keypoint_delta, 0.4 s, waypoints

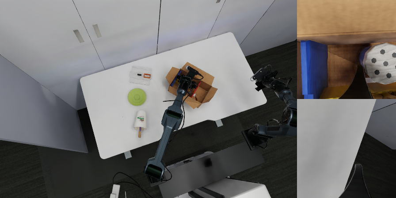R 673 1211 483, 10 83 55, 62 -48 62, 54. L 264 1381 522, 22 92 33, 84 -1 -55, 54. Camera 1455, 0 96 28, 100 0 0

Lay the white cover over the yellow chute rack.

R500500500497502497503498503 L409359526499489533513492510
